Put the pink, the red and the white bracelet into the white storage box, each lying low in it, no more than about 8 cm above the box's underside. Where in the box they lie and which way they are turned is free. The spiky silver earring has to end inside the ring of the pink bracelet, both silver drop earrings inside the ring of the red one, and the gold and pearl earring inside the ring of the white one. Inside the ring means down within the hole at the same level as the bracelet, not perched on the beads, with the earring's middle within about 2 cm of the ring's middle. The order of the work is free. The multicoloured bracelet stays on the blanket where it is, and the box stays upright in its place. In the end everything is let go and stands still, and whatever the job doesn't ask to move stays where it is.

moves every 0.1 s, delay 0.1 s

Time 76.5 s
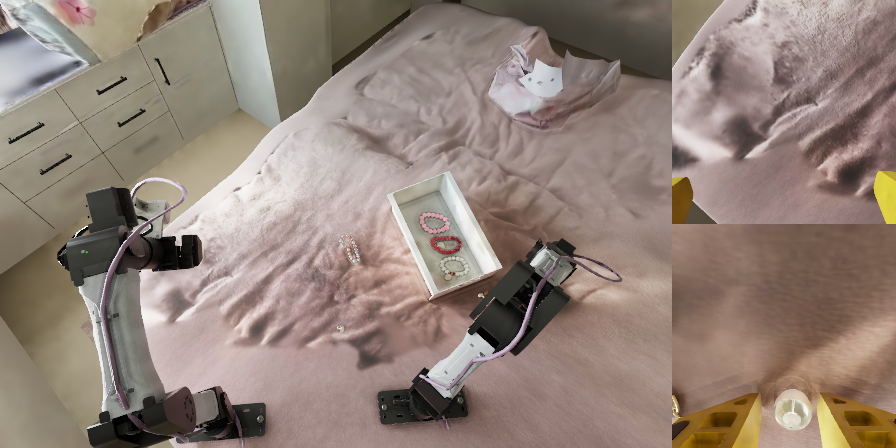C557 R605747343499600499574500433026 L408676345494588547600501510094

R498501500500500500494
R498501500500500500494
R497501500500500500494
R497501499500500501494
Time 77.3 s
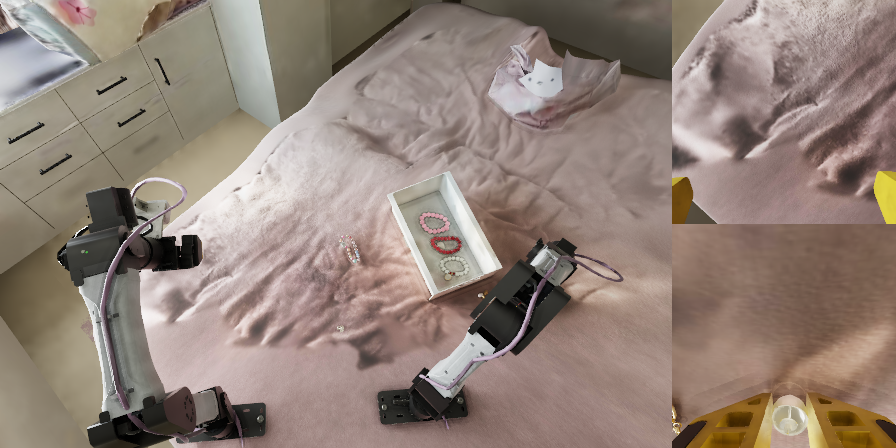C557 R606747343500600499574499433017 L408676345494588547600501510094

R497501498499500501507
R497500498
R497500498
R497500498
R497501498
R497500498
R497500498
R497500498
R498501498
R498501499
R498500499
R497500498
R498500499
R498489499502500498500
R499478499504500495500
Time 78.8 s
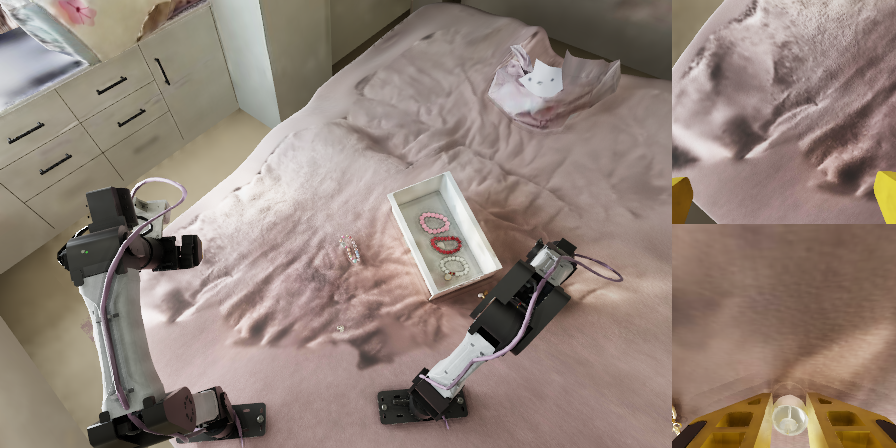C557 R606747343501600500574499433017 L408676345494588547600501510094

R499466500507497490500
R502453502509494485500
R504444508512490480500
R504442512512488478500
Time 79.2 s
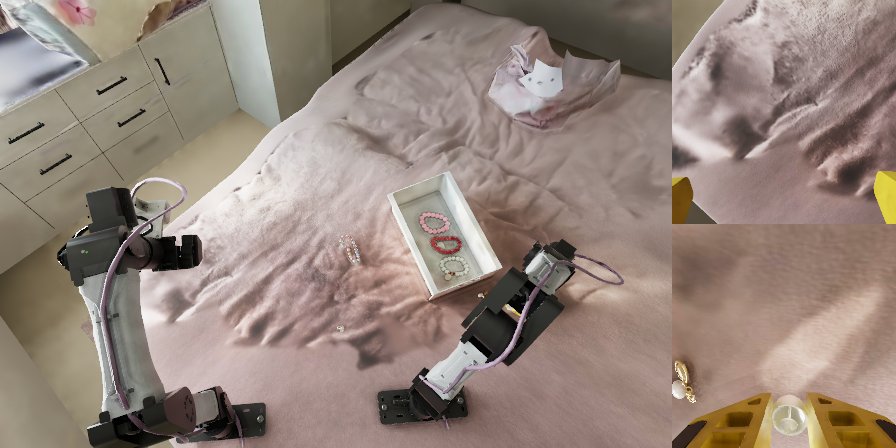C557 R604741341506600505575499434017 L408676345494588547600501510094

R499446516511485477500
R496449518509484478500
R492454521508482478500
R491456524508482479500
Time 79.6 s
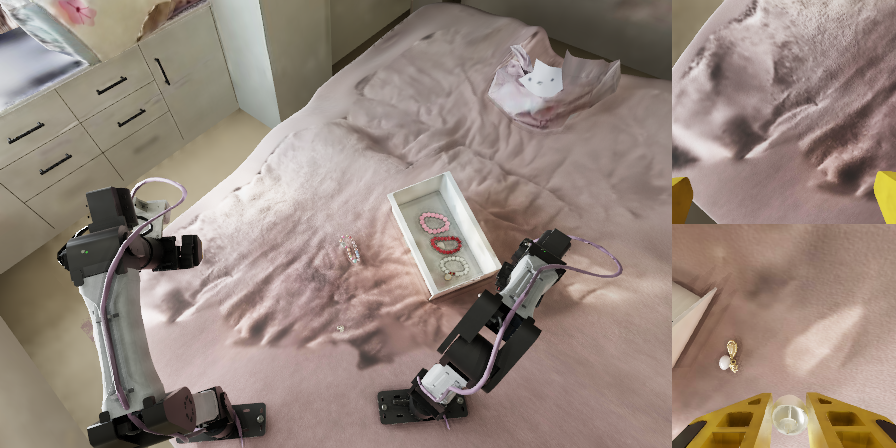C557 R599726346522596520585492447017 L408676345494588547600501510094

R487463527506481480500
R485467530506480481500
R483472532505479482500
R482475532505480483500
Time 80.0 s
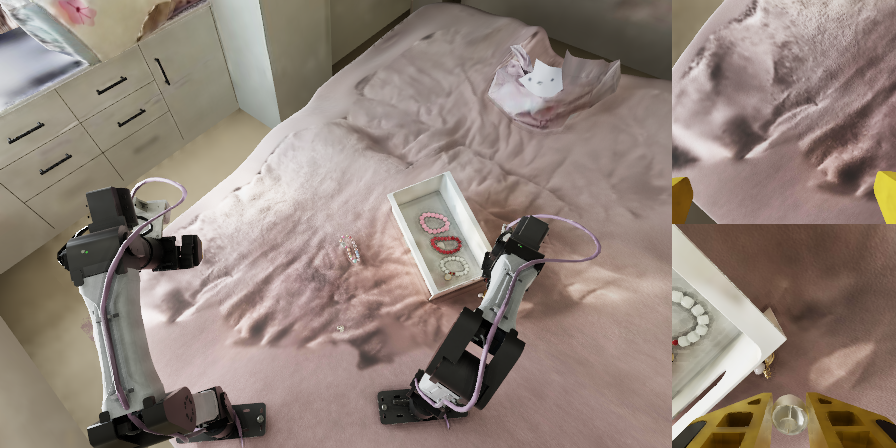C557 R591720354527591530593483467017 L408676345494588547600501510094

R482476533505480483500
R481476534505481484500
R482477535505481484500
R482478535505482485500
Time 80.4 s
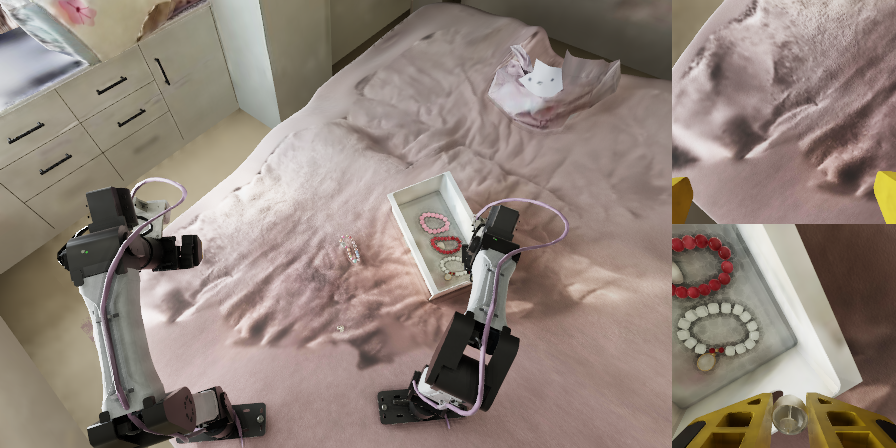C557 R582719362528589536596476486017 L408676345494588547600501510094

R483483536504483486500
R484489538502483486500
R487497540500484488500
R490499540499485490500
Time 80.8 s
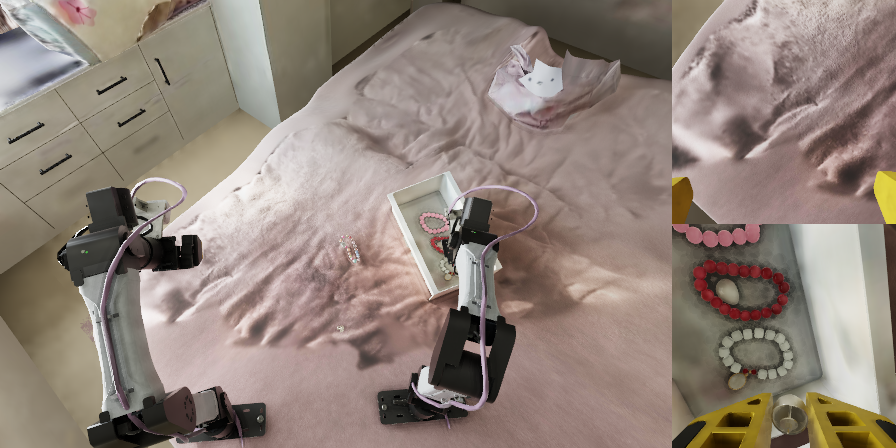C557 R572722371526588539594468509017 L408676345494588547600501510094

R498490534502490491500
R502490530502493492500
R505491526502494493500
R505495526501495493500
